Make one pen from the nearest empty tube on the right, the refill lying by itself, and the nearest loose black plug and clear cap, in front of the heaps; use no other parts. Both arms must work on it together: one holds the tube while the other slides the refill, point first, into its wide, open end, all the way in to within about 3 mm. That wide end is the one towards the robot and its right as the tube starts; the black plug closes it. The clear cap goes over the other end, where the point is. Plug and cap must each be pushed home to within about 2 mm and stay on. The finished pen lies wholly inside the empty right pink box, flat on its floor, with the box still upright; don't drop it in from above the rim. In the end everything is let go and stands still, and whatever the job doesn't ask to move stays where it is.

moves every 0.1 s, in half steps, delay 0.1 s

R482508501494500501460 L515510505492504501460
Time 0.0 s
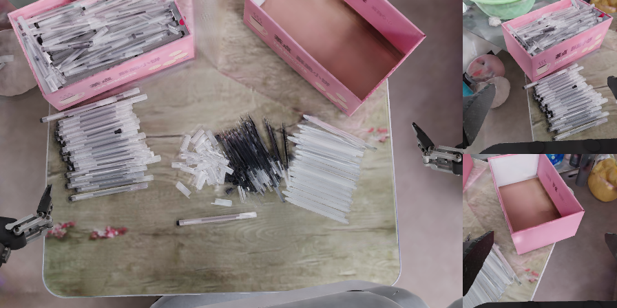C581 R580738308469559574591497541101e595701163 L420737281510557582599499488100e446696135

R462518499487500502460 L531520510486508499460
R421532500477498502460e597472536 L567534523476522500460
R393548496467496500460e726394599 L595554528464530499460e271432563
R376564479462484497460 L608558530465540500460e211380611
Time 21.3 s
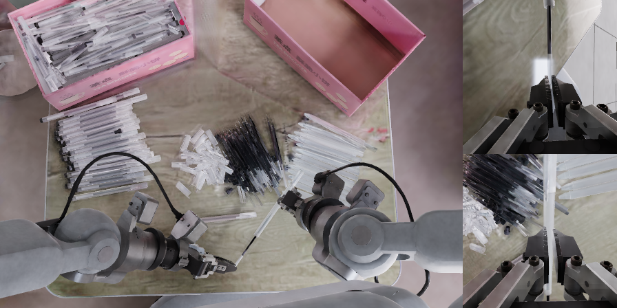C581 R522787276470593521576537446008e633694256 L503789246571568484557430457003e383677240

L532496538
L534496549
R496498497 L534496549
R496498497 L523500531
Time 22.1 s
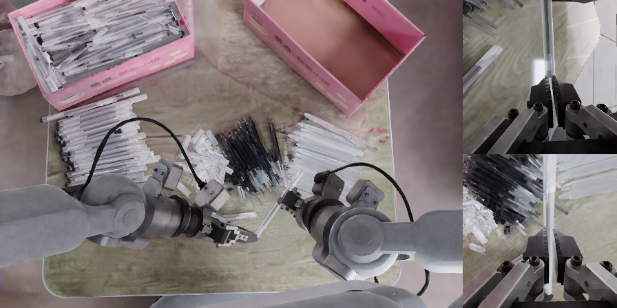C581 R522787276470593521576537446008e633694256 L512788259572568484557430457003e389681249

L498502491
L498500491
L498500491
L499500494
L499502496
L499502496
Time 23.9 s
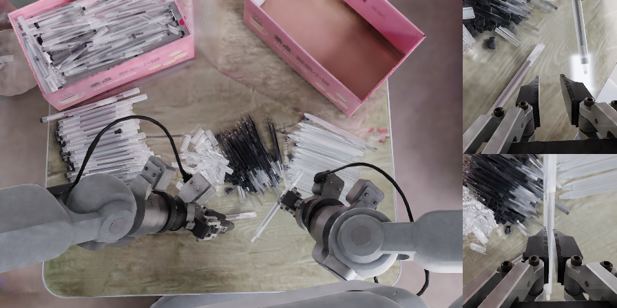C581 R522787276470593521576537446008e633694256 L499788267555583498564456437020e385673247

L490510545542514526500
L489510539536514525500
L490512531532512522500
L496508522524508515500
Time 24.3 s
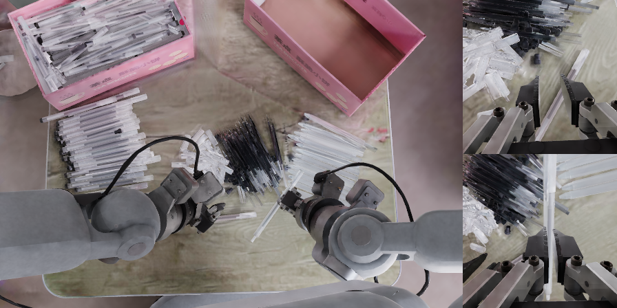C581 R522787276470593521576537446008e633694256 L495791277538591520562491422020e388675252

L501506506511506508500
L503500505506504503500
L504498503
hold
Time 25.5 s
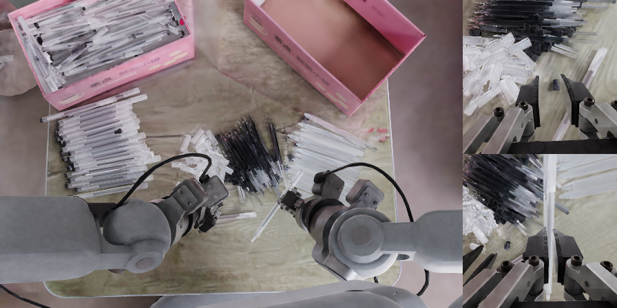C581 R522787276470593521576537446008e633694256 L495793279533590527561501420020e391678253

L488536479500492500500
L492536486
L496534491
L500524500
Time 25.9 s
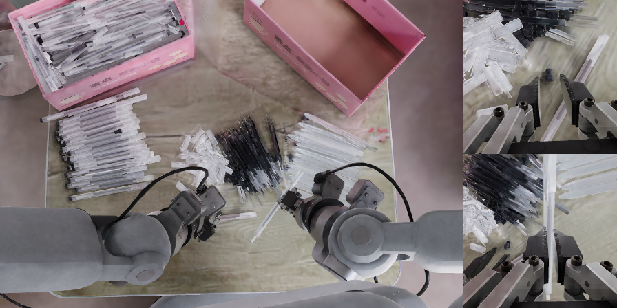C581 R522787276470593521576537446008e633694256 L494799276533590528564501423020e391681252

L498516500
L500508500500500500480
L498504500500500500480
L498502500500500502489
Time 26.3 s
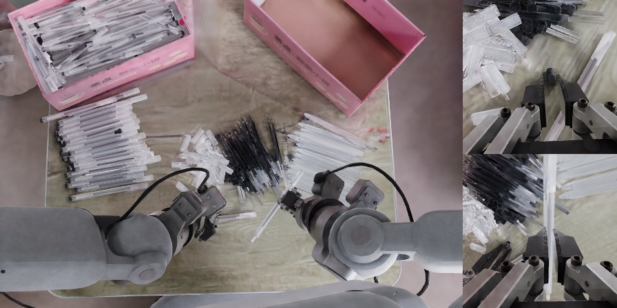C581 R522787276470593521576537446008e633694256 L494801276533590528564501423010e392683252

L498500500500500502493
L498474500500500500493
L498448500498500500493
L505438485488494488493
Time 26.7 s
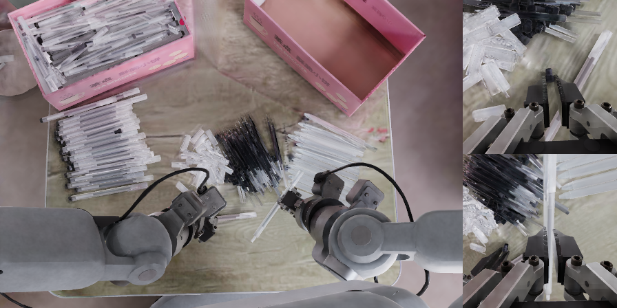C581 R522787276470593521576537446008e633694256 L493799275532591527564501423008e391681251

L514442468480490474493
L510462457472486466493
L511478453466482461493
L504490454465480461493e470492433
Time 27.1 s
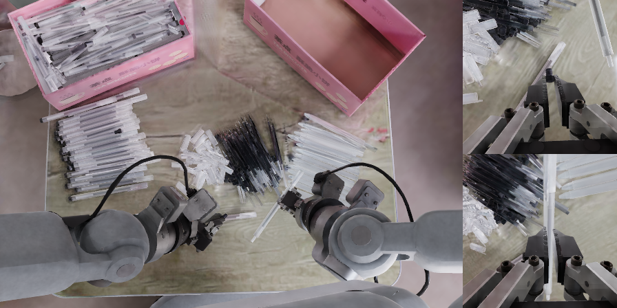C581 R522787276470593521576537446008e633694256 L497789267549586514566474430008e384675243

L501496449465482461493e477502437
L503500452465482461493
L504502454464482463493
L526508468477488480493
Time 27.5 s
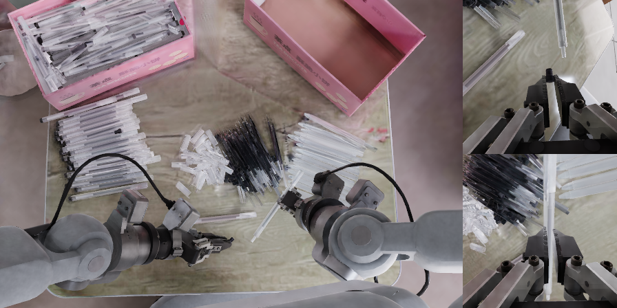C581 R522787276470593521576537446008e633694256 L500786256573569501560437450008e380674233

L547514478491494494493
L548502493e515534509
L526498505e508520501
L508500512
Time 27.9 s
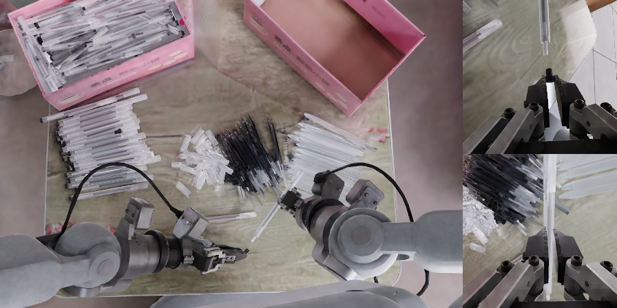C581 R522787276470593521576537446008e633694256 L507787252577564499557430457008e382680234

L503500507
hold
hold
L500502502507494495493
L499502504512488490493
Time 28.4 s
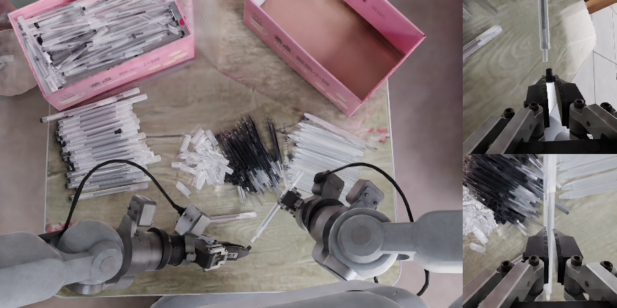C581 R522787276470593521576537446008e633694256 L508787254578563501557430457008e382681233

L495506495517482487493
L495506495519478483493
L496508487512484488493
L496510489507490493493
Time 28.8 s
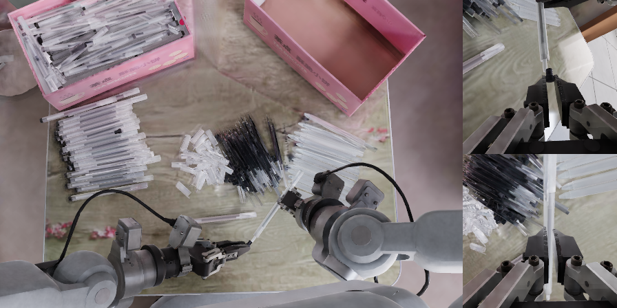C581 R522787276470593521576537446008e633694256 L508787255583553519555430454008e382683228

L498504498505496497493
L499504496
hold
hold
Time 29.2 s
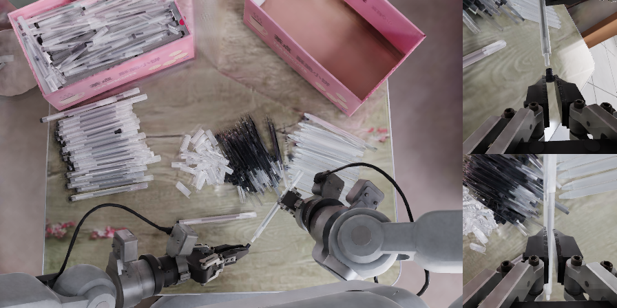C581 R522787276470593521576537446008e633694256 L507787254583551523555430454008e382685226

L504502503
L505502505
L508502512
L509500518
L509498520
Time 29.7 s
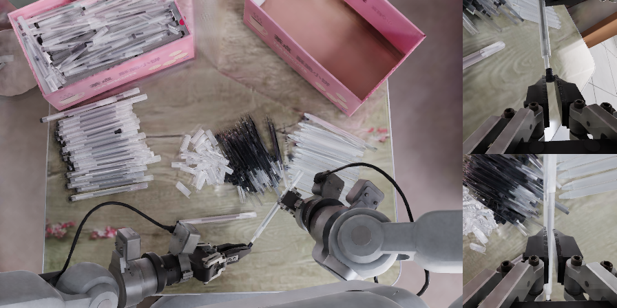C581 R522787276470593521576537446008e633694256 L509788255583551522555430454008e383686227

L507500518
L507500516
L509500516
L509500516
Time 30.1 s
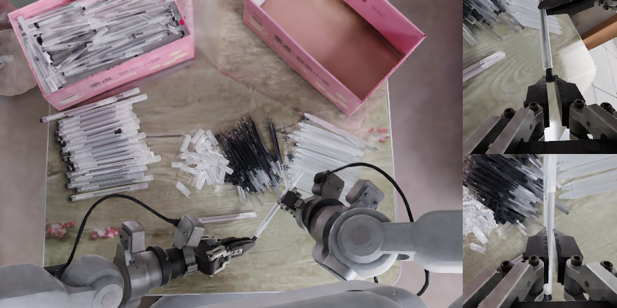C581 R522787276470593521576537446008e633694256 L511788258583551522555430454008e384687229

L509498516
L508496514
L503498507
L500498502
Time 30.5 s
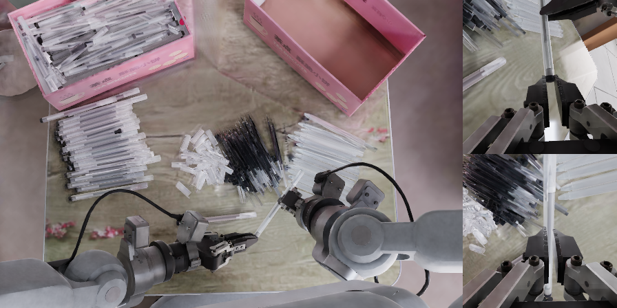C581 R523787276470593521576537446008e633694256 L512788259583551522555430454008e384687230

L498498502
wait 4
L500498502500500500514
L500498500500500500508
L495500495500500500506
L490500486
L494502487500500500485
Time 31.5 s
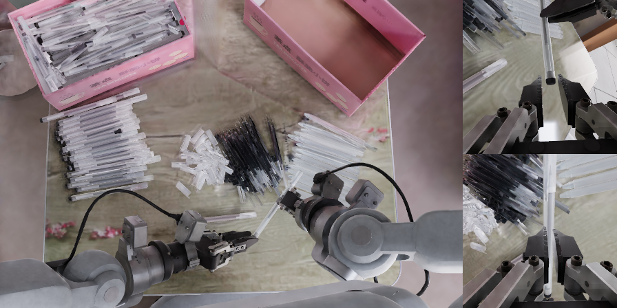C581 R522787275470593521576537447008e633694256 L511787259583551523555431454015e384687229

L500502490498500500485
L501502496498500500492
hold
L502502500
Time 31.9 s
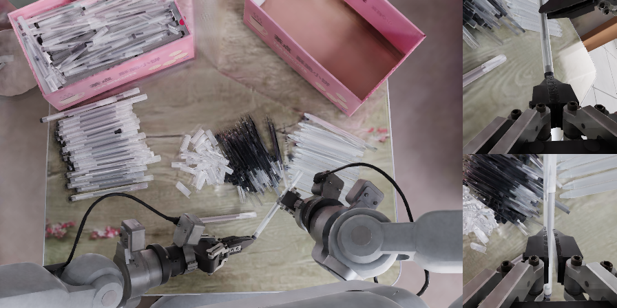C581 R522787276470593521576537447008e633694256 L510787258583551523555430454000e384687229

L504502503
L500500500
L500500500
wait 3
L498500498500500500520
L497500493500500500520
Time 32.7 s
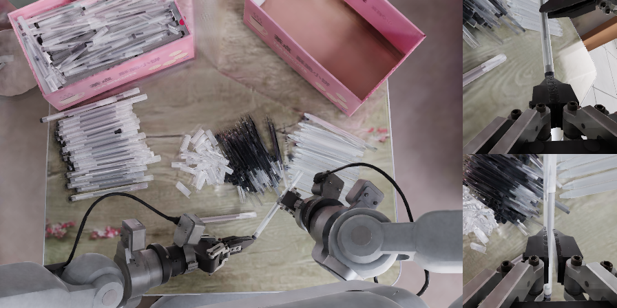C581 R522787276470593521576537447008e633694256 L511788258583551522555430454001e383686228

L474492475500500500516
L453486457500500500505
R504488511498504500493e506504481 L427474454
R509474520498508500492e508502477 L416458460
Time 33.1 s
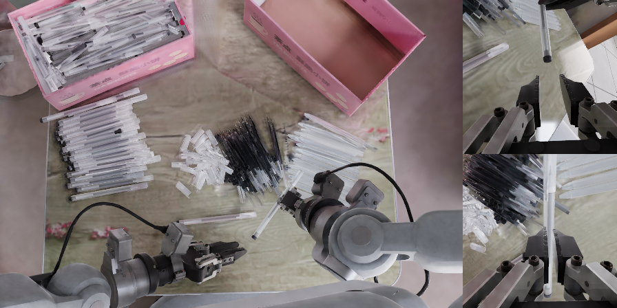C581 R523787276470593521576536446008e633694256 L504785253583550523555430454019e380682223

R510438543500516502493 L431464475
R516412556500522500493 L456476486e485460450
R520400579504526501492 L483486493e493484470
R520404587504526503492e507492495 L494496499
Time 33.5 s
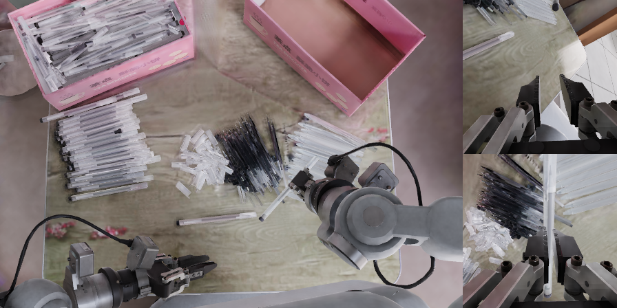C581 R527776284475594522569534436008e635692254 L492779249583551523555430454019e376671213

R530428603500530500493e499506494 L502498498
R534450612498532500493
R540474625498532500492
R545488628498532498492
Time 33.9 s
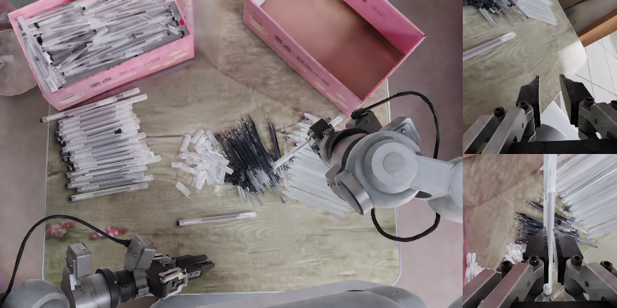C581 R534764303481595524554531422008e635691256 L492779249583551523555430454019e375670212

R548496627498532498493e474528522
R544496626498532498492e467532524
R546500624496534497492
R546498624496534497492
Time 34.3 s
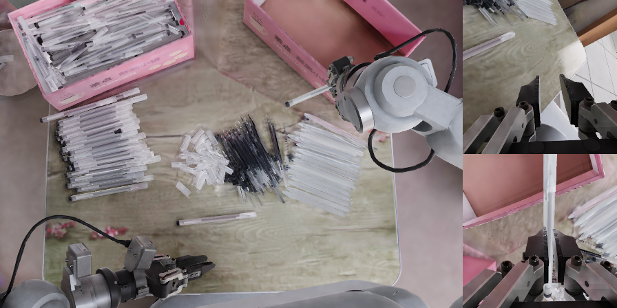C581 R544763327488596525536528411008e630695261 L492779248583551523555430454019e375670212

R545502620496528497493
R544506614496522499492
R533510583496514499493
R522510555498506500492
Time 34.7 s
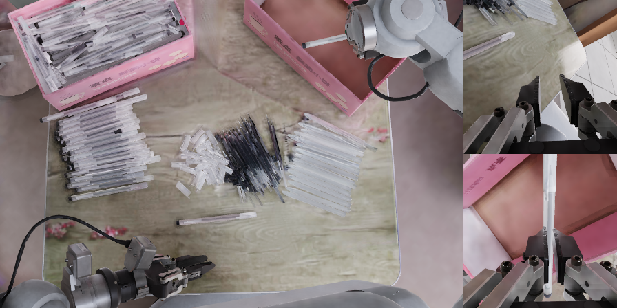C581 R553765349494597524521524405008e624697269 L492779248583551523555430454019e375670212

R505506525
R500500510e499492508
R495498503e501492506
R501498504
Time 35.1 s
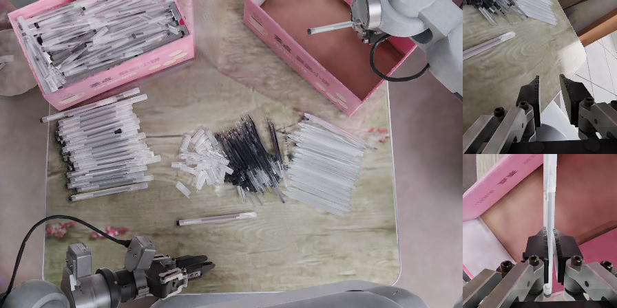C581 R554766353494597523519523405008e622697271 L492779248583551523555430454019e375670212

hold
R500496502
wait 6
R498526500496500499493
R498550500
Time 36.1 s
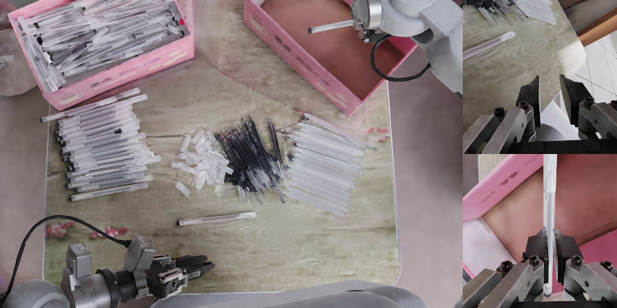C581 R555766354495597523519524405008e622697271 L492779248583551523555430454019e375670212

R497590495490498498492
R500618490486498497492
R500622490488500498493
R504612491490500498492
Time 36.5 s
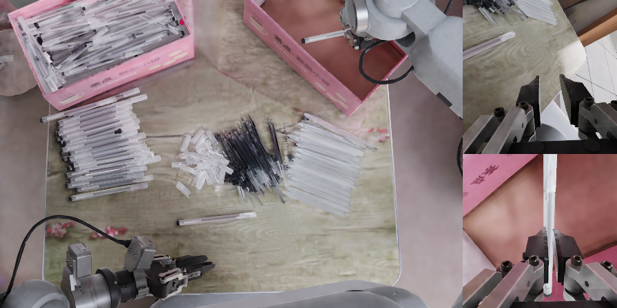C581 R553783354495598518521519404008e617702272 L492779248583551523555430454019e375670212

R504584491492500499492
R505562493
R503538496
R501526494
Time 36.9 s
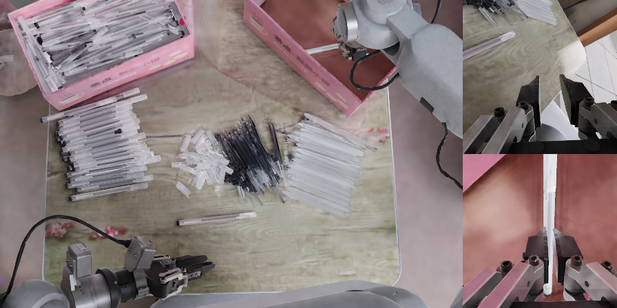C581 R554798353495599515521515403008e613707271 L492779248583551523555430454019e375670212

R501514496
R499508496
R498506498
R498504498
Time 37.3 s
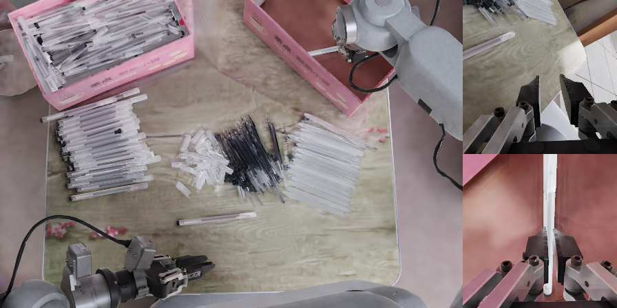C581 R554800353495599514521515403008e612708271 L492779248583551523555430454019e375670212

R500504498
R500504498
R500504498
hold
R498500498500500500514
R500500498500500500514
R500482500502500500512
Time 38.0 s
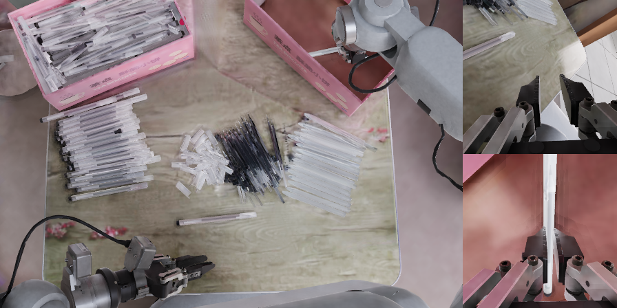C581 R554800353495599514521515403014e612708271 L492779248583551523555430454019e375670212

R498462500
R500418502506502501500
R499384506510502502500
R496364509512500502500
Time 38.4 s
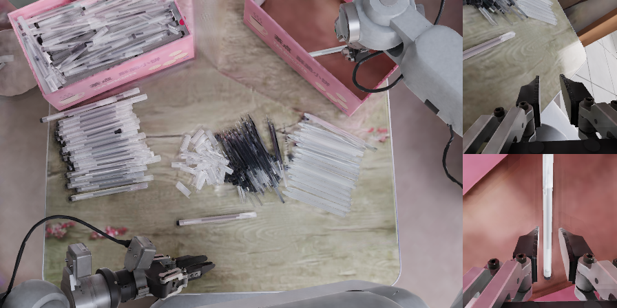C581 R554790352496599516520516403022e615705271 L492779248583551523555430454019e375670212

R493362505512498502500
R495392505510498502500
R495422505506500501500
R498464502
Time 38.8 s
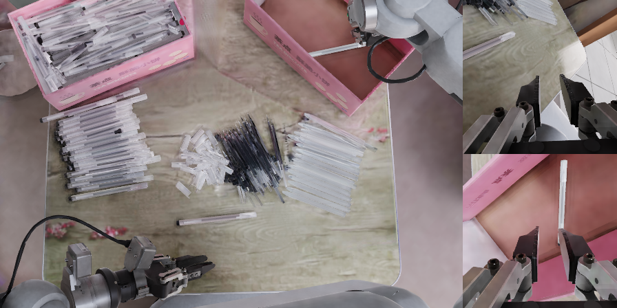C581 R554767353495598522520522404022e622697272 L492779248583551523555430454019e375670212

R499484504
hold
hold
hold
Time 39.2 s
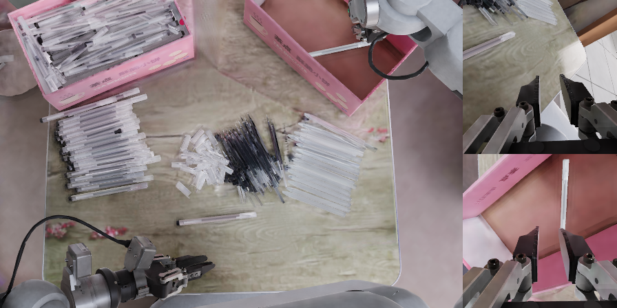C581 R553764353495597522520523405022e622696272 L492779248583551523555430454019e375670212

hold
hold
hold
hold
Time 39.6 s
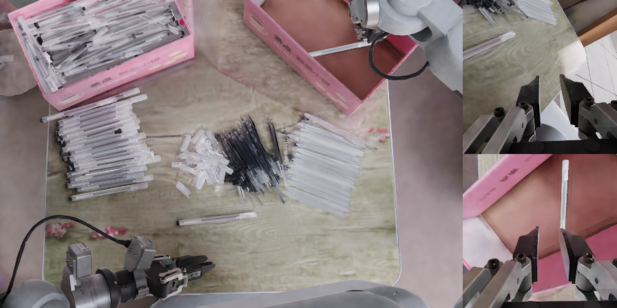C581 R554764353495597522519523405022e622696272 L492779248583551523555430454019e375670212

hold
hold
hold
hold
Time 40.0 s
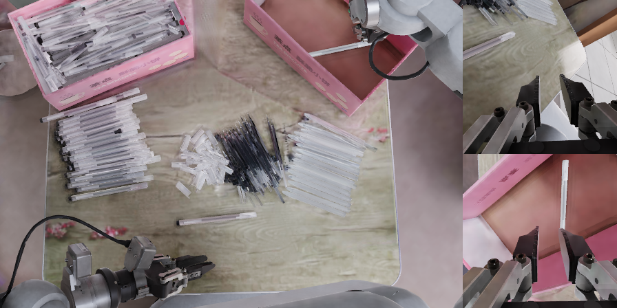C581 R554764353495597522519523405022e622696272 L492779248583551523555430454019e375670212

hold
hold
hold
hold
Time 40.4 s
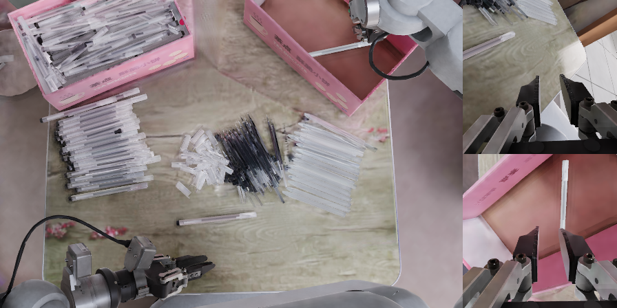C581 R554764353495597522519523405022e622696272 L492779248583551523555430454019e375670212

done
